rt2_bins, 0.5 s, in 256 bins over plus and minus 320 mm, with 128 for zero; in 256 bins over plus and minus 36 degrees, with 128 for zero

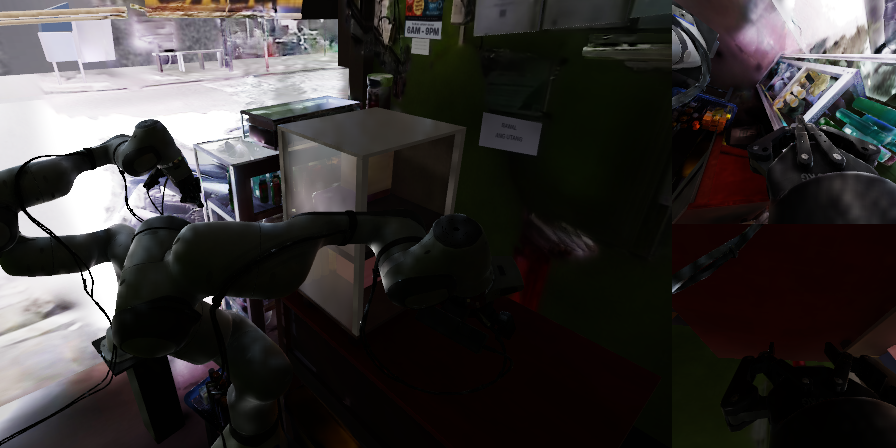R 348 -657 96, 50 0 -87, 2 100 1, 87. L 286 366 71, 38 5 -92, 75 57 34, 0. Camera -330 -889 677, 64 61 -46, 69 -72 0

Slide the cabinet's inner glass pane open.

0 128 128 128 128 128 128 1 123 103 131 165 154 27 254
